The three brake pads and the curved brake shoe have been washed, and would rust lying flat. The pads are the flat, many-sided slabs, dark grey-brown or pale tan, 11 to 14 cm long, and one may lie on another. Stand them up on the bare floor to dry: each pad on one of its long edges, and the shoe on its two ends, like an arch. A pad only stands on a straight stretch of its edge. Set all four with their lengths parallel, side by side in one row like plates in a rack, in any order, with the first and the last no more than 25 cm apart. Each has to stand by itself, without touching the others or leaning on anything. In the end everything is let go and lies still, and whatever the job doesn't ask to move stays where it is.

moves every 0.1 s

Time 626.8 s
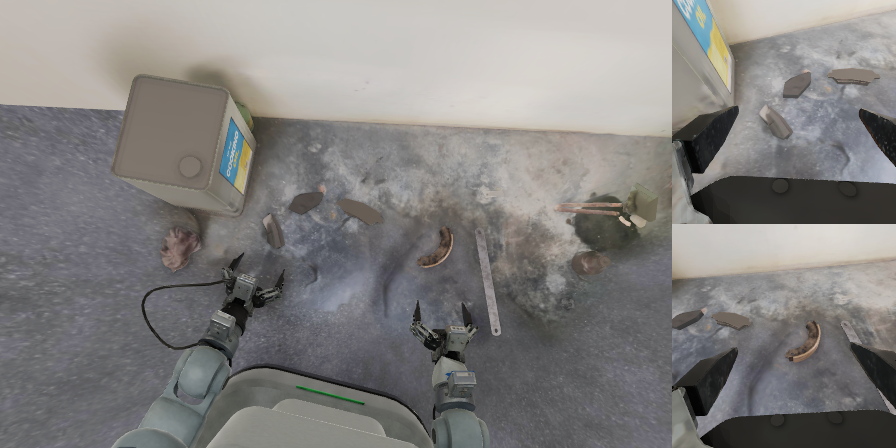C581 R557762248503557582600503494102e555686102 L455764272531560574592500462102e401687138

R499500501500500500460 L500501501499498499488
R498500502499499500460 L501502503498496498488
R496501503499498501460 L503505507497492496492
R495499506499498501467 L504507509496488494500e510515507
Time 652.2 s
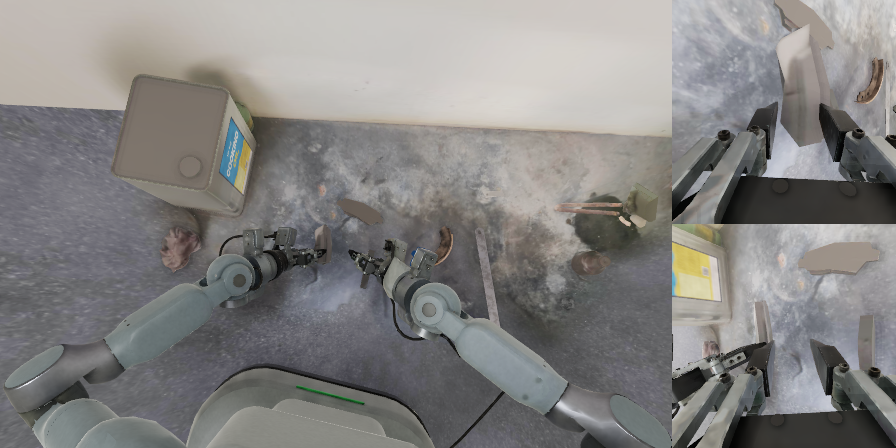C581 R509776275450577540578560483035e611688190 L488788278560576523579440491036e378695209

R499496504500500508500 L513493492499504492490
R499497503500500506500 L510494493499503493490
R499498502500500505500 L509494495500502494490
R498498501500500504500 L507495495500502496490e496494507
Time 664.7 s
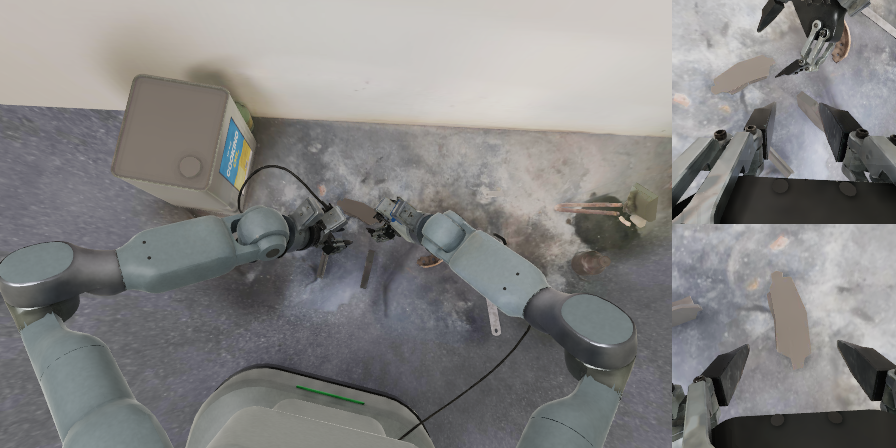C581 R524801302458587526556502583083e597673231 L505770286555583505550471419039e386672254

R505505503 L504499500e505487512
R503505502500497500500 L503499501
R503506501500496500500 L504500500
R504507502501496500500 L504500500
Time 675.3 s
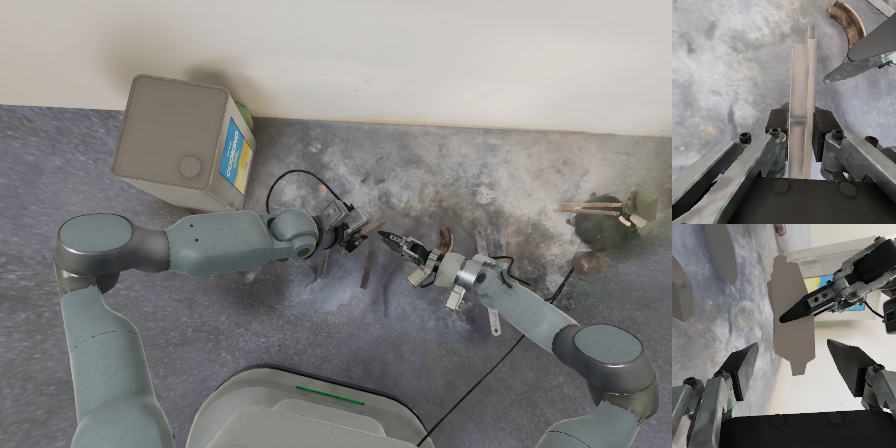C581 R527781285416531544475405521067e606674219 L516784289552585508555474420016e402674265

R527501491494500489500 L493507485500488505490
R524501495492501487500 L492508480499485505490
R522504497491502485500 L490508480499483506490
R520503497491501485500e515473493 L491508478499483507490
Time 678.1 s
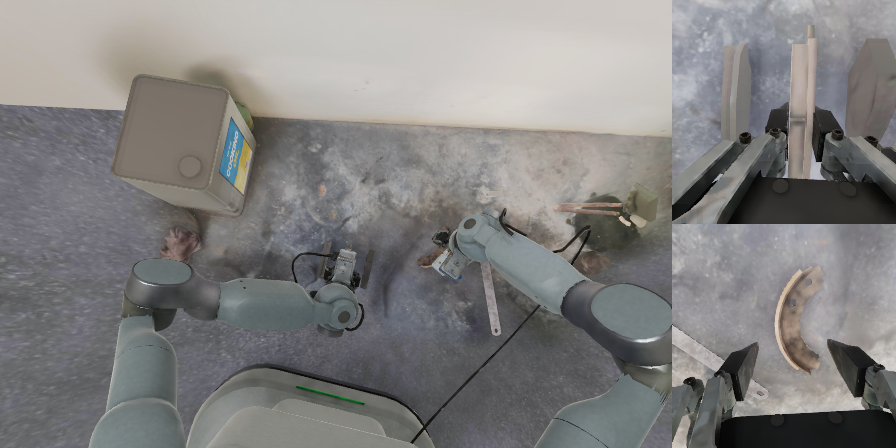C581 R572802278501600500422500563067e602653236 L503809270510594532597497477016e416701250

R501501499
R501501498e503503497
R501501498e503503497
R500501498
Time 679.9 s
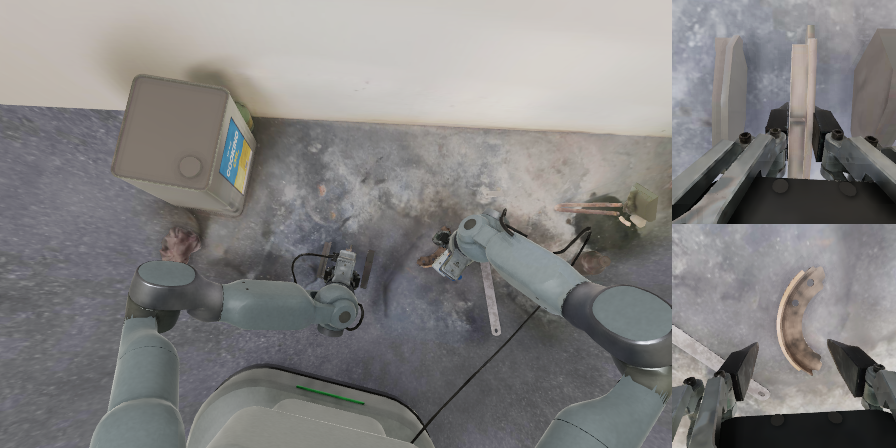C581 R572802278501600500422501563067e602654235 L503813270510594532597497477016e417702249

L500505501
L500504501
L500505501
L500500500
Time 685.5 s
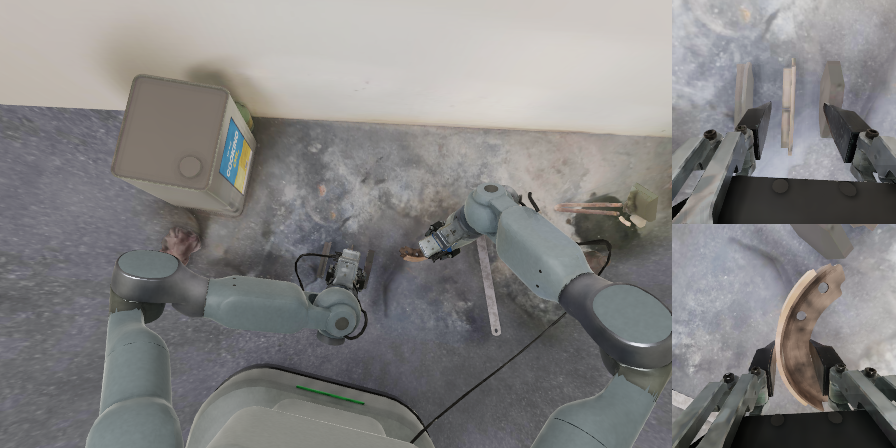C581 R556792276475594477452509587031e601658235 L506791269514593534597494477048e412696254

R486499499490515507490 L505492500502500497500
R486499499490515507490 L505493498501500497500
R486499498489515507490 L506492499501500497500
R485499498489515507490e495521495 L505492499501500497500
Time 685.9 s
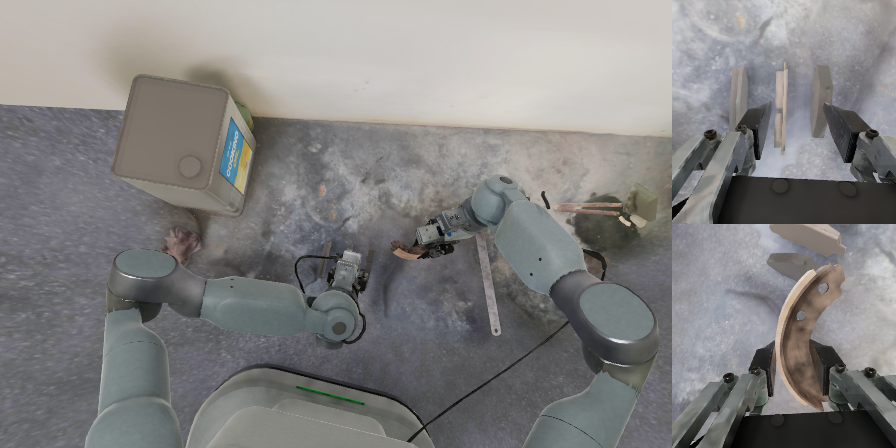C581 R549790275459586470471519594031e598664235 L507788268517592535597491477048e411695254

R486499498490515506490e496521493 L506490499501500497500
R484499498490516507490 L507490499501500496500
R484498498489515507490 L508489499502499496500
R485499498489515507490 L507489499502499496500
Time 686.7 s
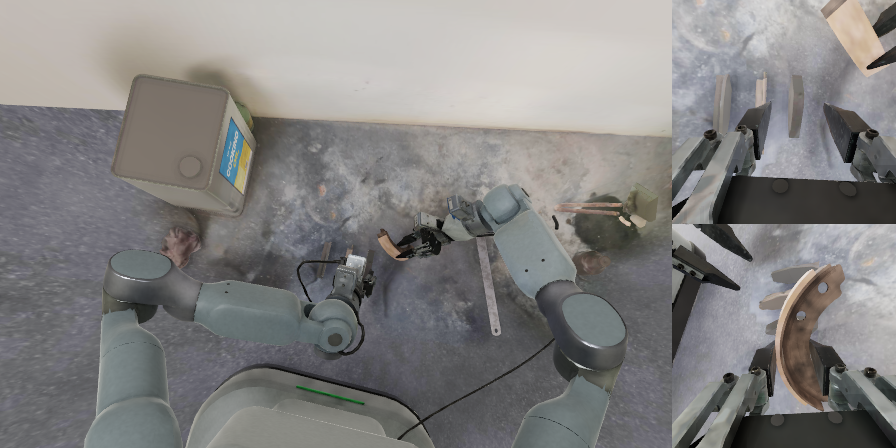C581 R536787276429565473506545589031e595677230 L513780267526588539596482477048e410695253

R492497496489515507490 L507490498501499496500
R495498497489515507490 L507490498501499496500
R495497497489515507490 L507490498501500497500
R494497497489515507490 L507491499501500497500
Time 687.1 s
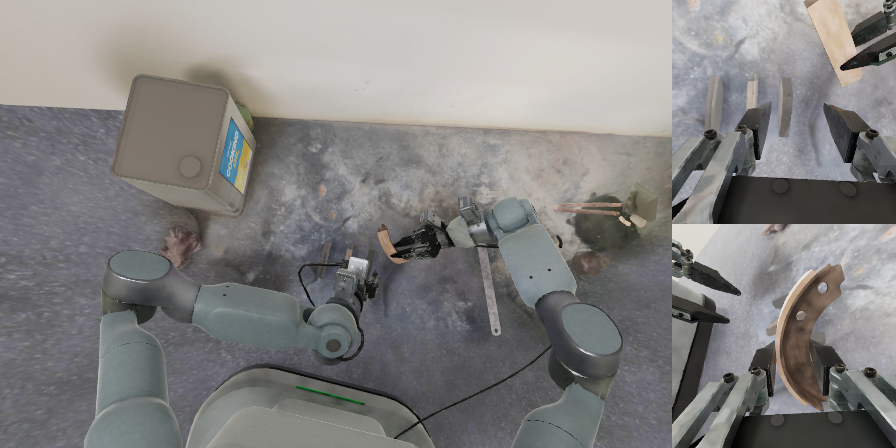C581 R533785276418553481520559578031e595682225 L516776266530587540595478477048e409695253

R494496496489515508490 L506491500502500497500
R493497496489515508490 L506492499501500497500
R493497496489515507490 L505493498501500497500
R492496496489515508490 L504493499
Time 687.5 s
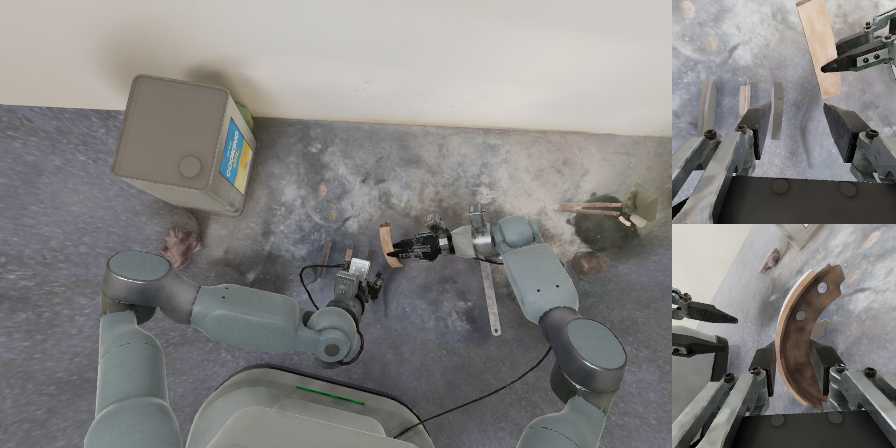C581 R531782276409542494529572563031e598686219 L518773266533585542594475477048e409695253

R491495496489515508490 L504494499500500498500
R491497495489515508490 L504495499501499498500
R491495495490513508490 L503495500501499498500
R491496495490513507490 L503496498e500497503
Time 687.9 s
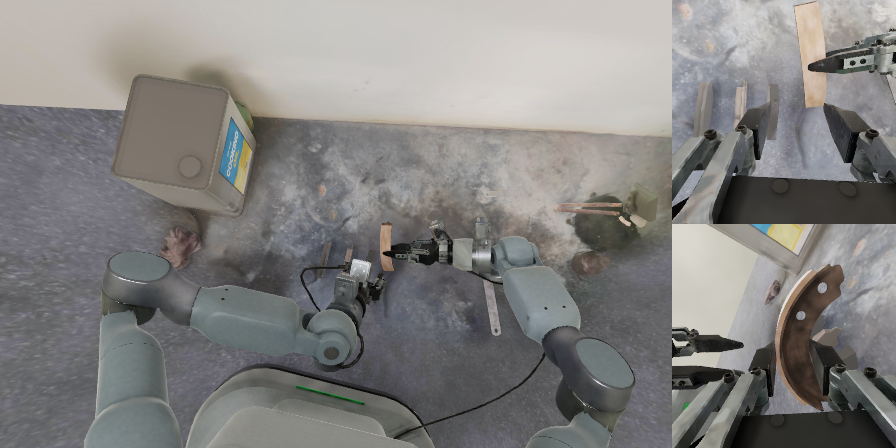C581 R528781276406532509533584544031e602689211 L519772265534584542594473477048e409695253

R494497496493509505490 L502497499
R494496494494508505490 L503497500501500498500
R493495498492510506490 L503497499
R493497495493508506490 L501498499
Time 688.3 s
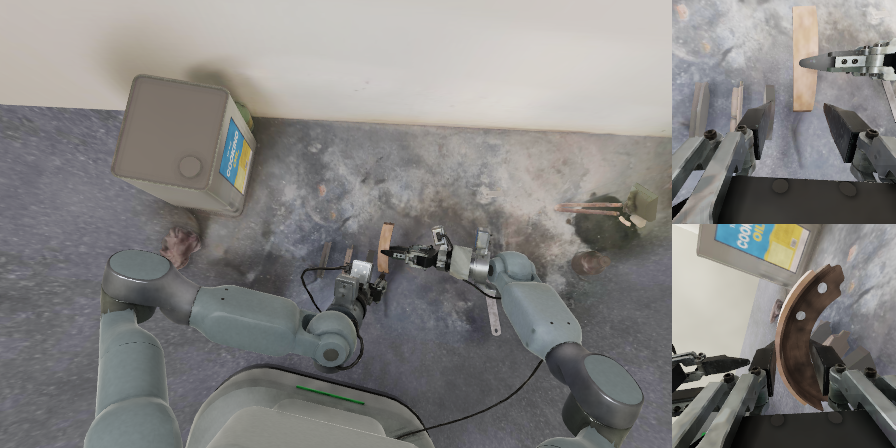C581 R526779276406527519532590531031e604690205 L520771265535583543593472477048e409694253

R494498495496505504490
R497499496498503502490
R498499498
R498500498
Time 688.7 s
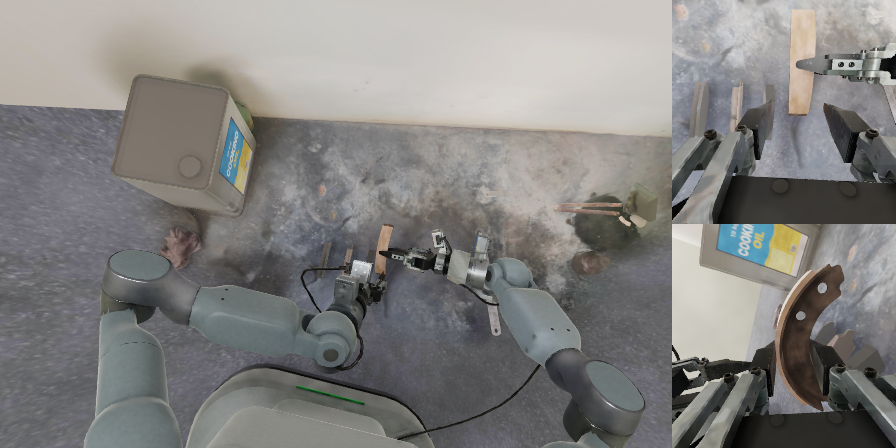C581 R526779276406526522531591528031e605690202 L520770265536583543593472477048e409694253

R498500498
R498500498
R498500498
hold
hold
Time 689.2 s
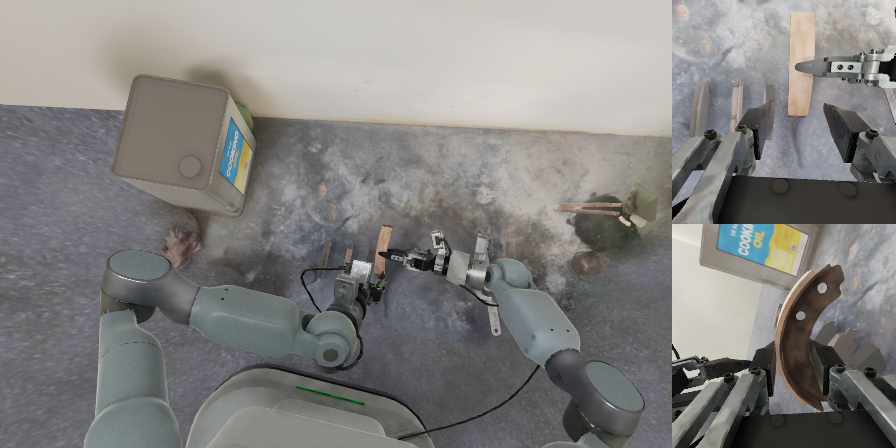C581 R525779275406525522531591527031e605690202 L520770265536583543593472477048e410694253

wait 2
L503505503
L506511506
L511521511
L513528514
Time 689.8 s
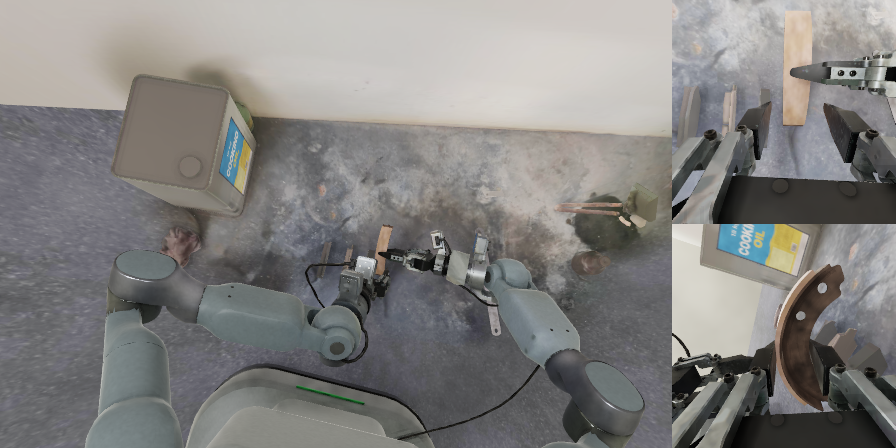C581 R525779275406525522531591527031e605691202 L523775268536583543593471477048e412696253

L507520511
L504514508501500501500
L507513506
L504510502500501500460
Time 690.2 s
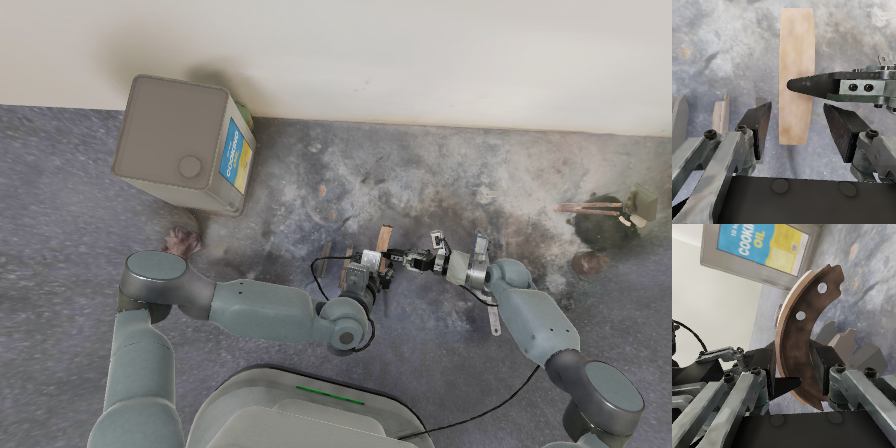C581 R525779275406525522531591527031e605691202 L526781272536582544593471477042e415697253

L500506499500501501460e499504495
L499503498500500501464e499503496
L501502498499500500475
L501502498499500500475
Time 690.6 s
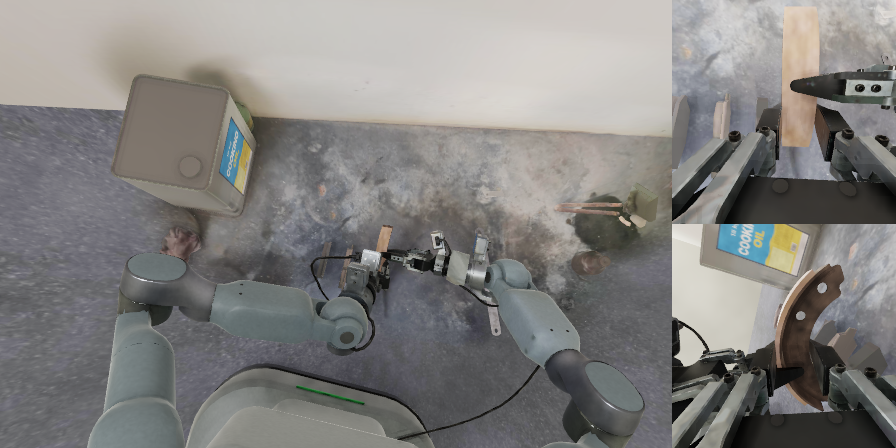C581 R525779275406525522531591527031e605691202 L526781272536582544593472477026e415698252

L501502498499500500475
R500499501500499500522 L501501498
R500499501500499500522 L500501498
R500499501500500500519
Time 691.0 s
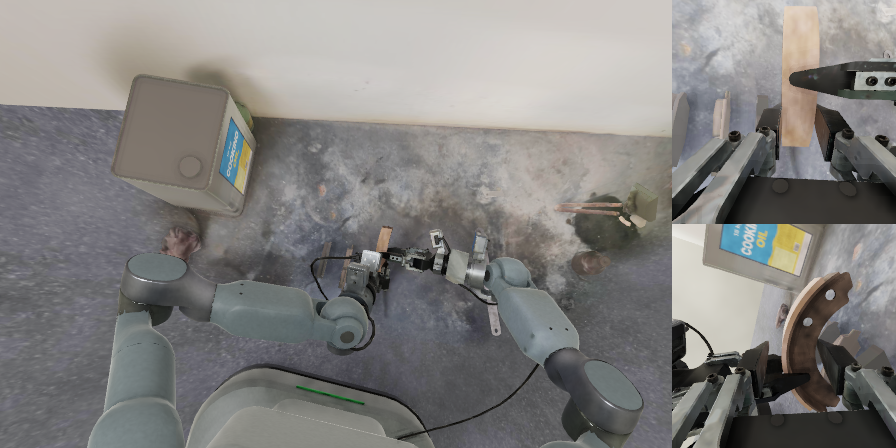C581 R524778275405524521530591528049e605691202 L526782272535583543593472477026e415698252

R503503499499500499506
R503503499
R502502499
hold
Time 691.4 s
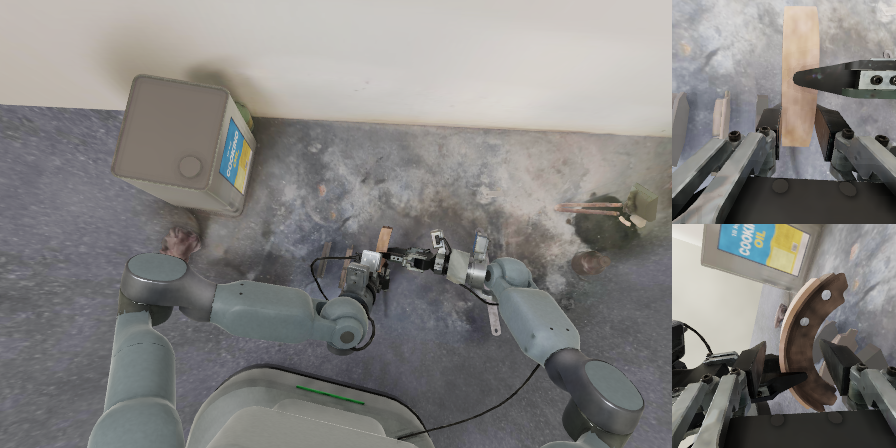C581 R525778275406525521530591527052e605690202 L526782272535583543593472477026e415698252

R503500499
R505499498
R512498497 L502501498499501501490
R516496496 L503504495498501503490
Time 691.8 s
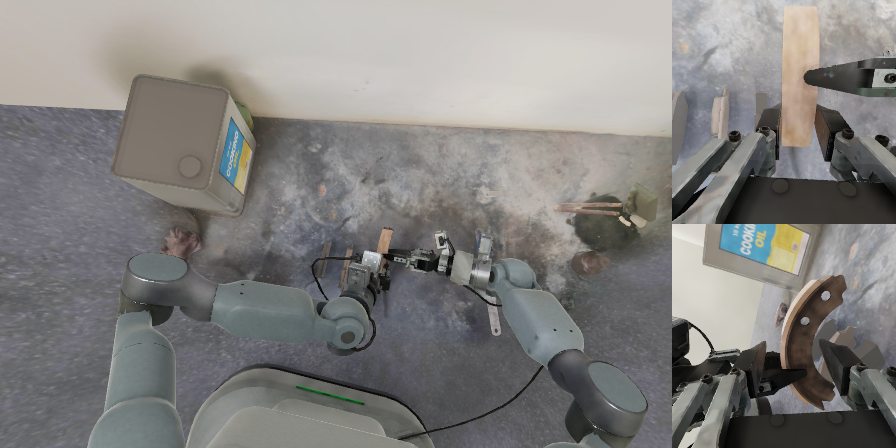C581 R528778274405525521530591527052e606689202 L526782271535584542593473476026e417698253

R522495495 L504508491495500507490
R527494493 L505511487492501510490
R532494491 L509512486490501511490
R535494490 L508514485490501512490
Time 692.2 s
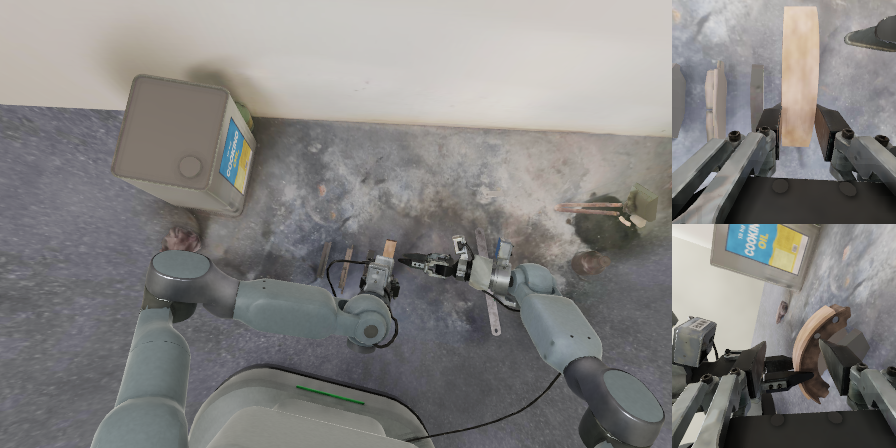C581 R539775271405525521530591527052e610686199 L529787263523593530596484477026e427700254

R522496494 L505509493495500508490
R522497493e506497490 L503513495495500507490
R527494489e507496489 L503521489492500510490
R523497493 L504514494495500506490
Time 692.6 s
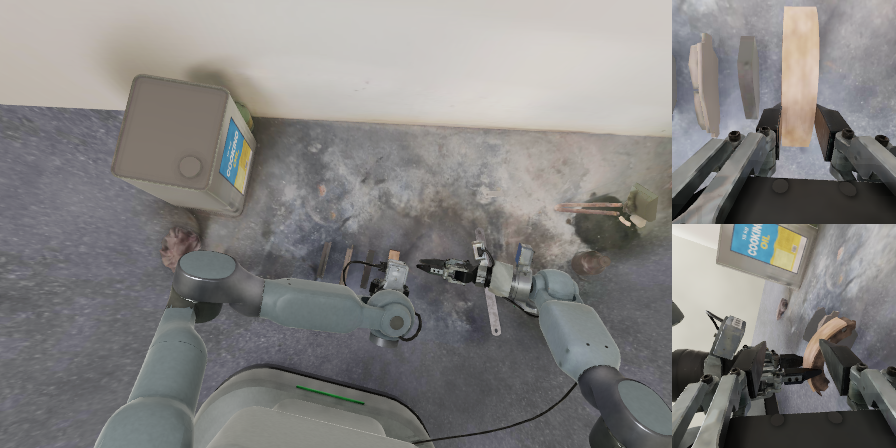C581 R549773267406525521530591527052e613684196 L532792258513597520597492477026e437702253

R516499495 L501517499497500504490
R512497494 L498524498497500505490
R516499494 L500524495497500504490
R511500496 L498520497498499503490
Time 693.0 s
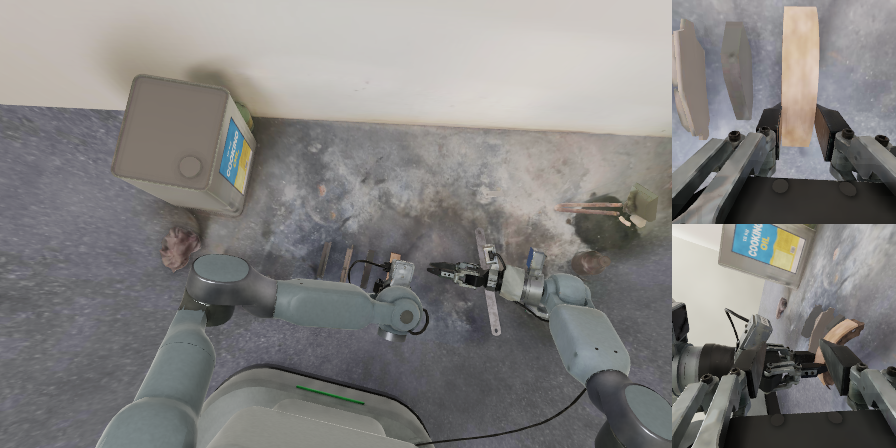C581 R554772265405525521530591527052e614683194 L533800257508598517597496477026e442703252

R506500498 L497517499e506500500
R504499498 L497514499e504499501
R504500498 L497511501
R504500499 L498509501
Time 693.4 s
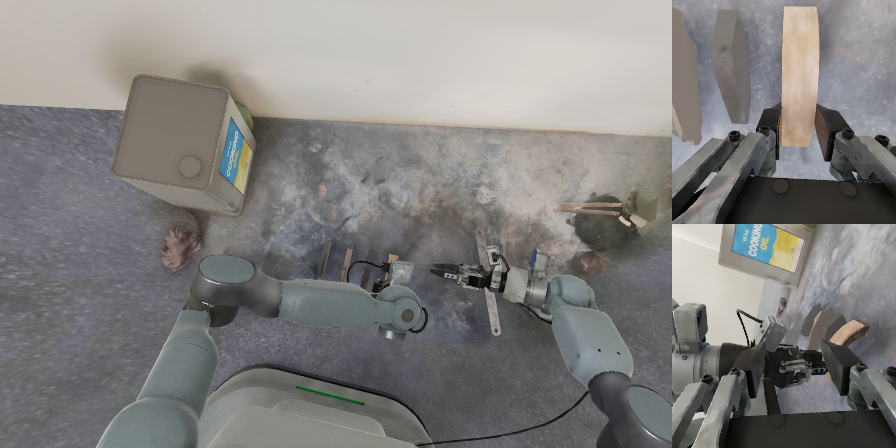C581 R556772265406525521530591527052e614682194 L532805257507598516597497477026e444704252

R503500499 L498508500
L498508499
L498508500
L498507499
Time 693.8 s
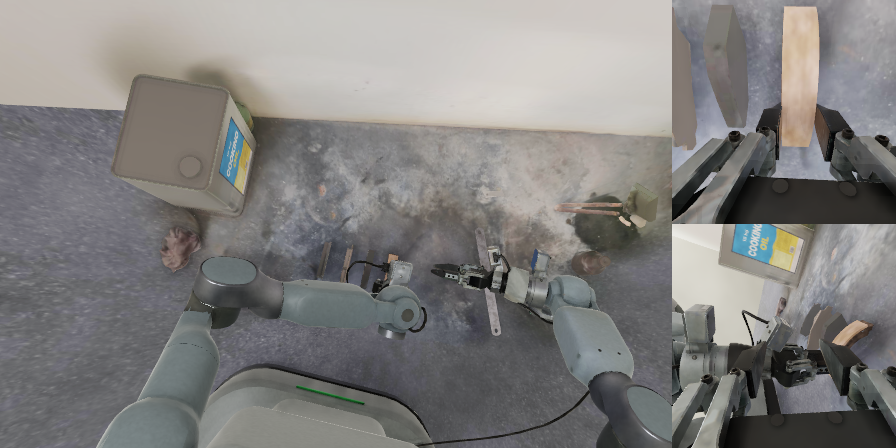C581 R556772265406525521530591527052e614682194 L532807257507598516597497477026e445704251

L498505499
L498503499
L498503499
L497503499
L497503499
L497502499
L497502499
L497502499
L497504499
L500500500
hold
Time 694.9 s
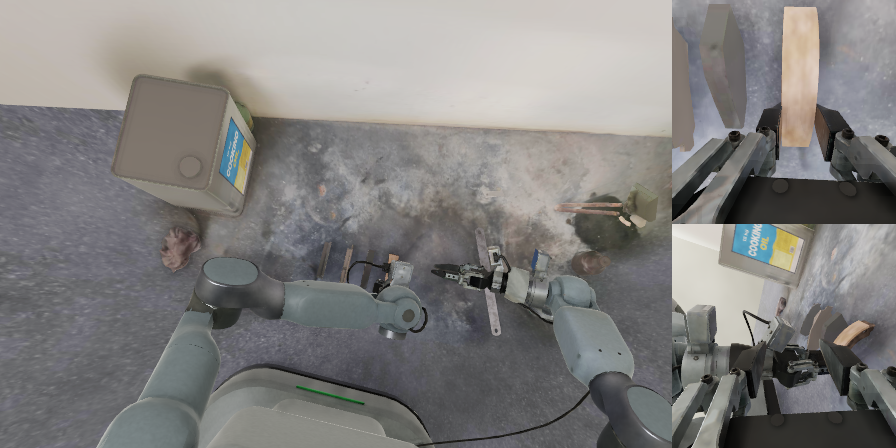C581 R556772264406525521530591527052e614682194 L533808257507598517597497477026e445704251

L499499500
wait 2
L499500500
L499502500
L499503500
L500500500
hold
L500499500
hold
L500499500500500500520
L500499500500500500520
L501499501500500500517
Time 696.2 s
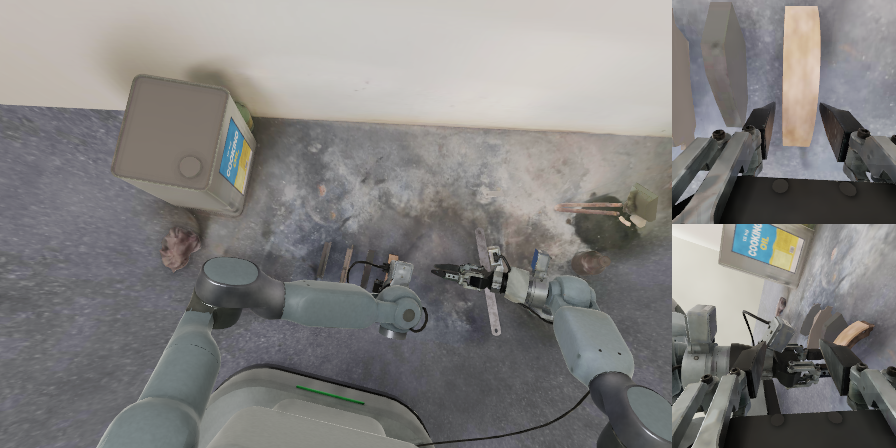C581 R556772264406525521530591527052e614682194 L532808257507598516597497478042e445704251

L501499501500500500505
hold
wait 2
L501494500
L501488500
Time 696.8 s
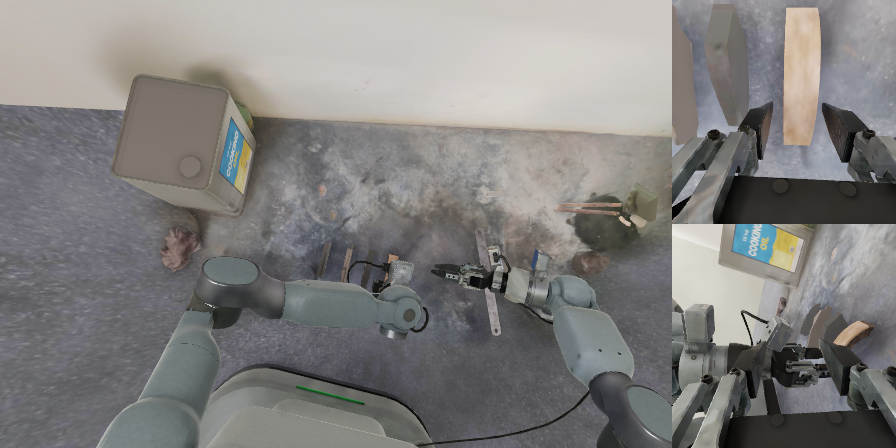C581 R556772264406525521530591527052e614682194 L532806257506598516597498478045e445704251

L502476500
L501467500
L498459501
L494456501
